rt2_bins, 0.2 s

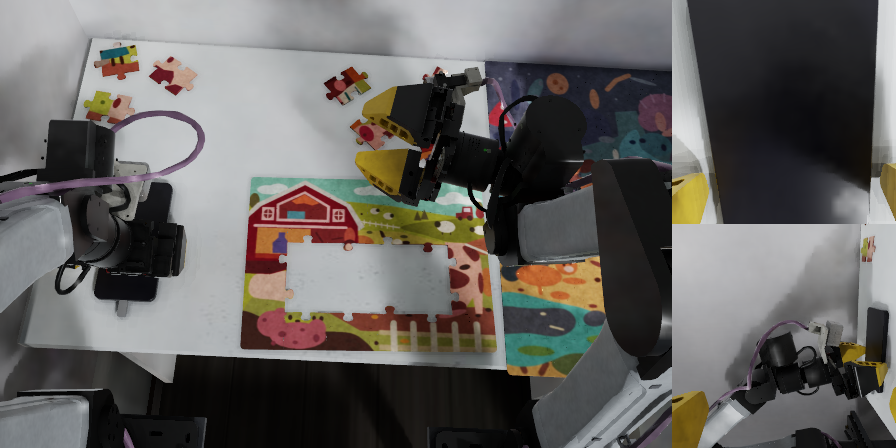R 323 -40 165, 21 98 -1, -2 0 -100, 94. L 232 241 15, 22 0 -98, -1 -100 0, 89. Camera -17 10 730, 39 -3 -92, 4 -100 5

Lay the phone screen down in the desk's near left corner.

0 128 128 128 128 128 128 0 123 128 165 128 127 128 4
